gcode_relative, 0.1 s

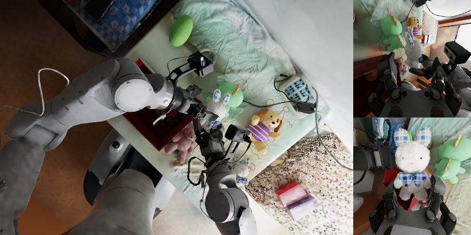R 407 -45 210, 57 54 -62, 15 -81 -57, 81. L 447 -10 262, 16 -77 -61, -19 -63 75, 88. Camera 462 99 810, -15 -10 -98, 52 -85 1

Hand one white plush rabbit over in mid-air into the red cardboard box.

T1 G91 G1 X0.3 Y-0.2 Z-0.9 A-0.1 B0.1 C-0.1 S40.2
T2 G91 G1 X2.2 Y-10.2 Z-6.5 A0.0 B0.0 C0.0 S87.7
